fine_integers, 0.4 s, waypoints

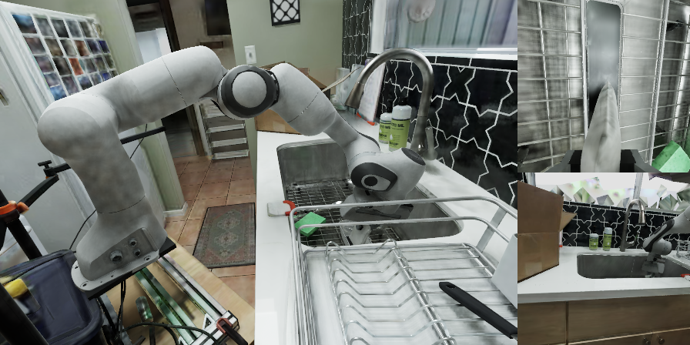R 551 -359 121, -8 36 -93, -69 66 31, 20. Camera -111 -625 677, 60 67 -44, 70 -71 -12
55102,-35931,12065,-11427,27954,5685,1958

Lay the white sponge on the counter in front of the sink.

52775,-36380,24754,-11796,27738,5110,1484
